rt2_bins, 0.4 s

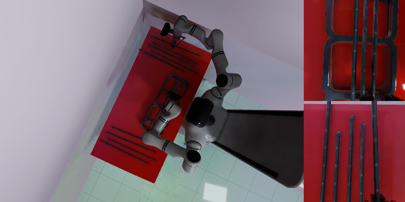R 355 -449 78, 0 0 -100, 4 -100 -1, 11. L 190 19 95, -3 0 -100, -100 4 3, 19. Camera 302 68 1326, 2 -4 -100, -91 -42 0

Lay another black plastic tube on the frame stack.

0 112 204 140 129 127 192 255 155 213 129 123 126 202 185
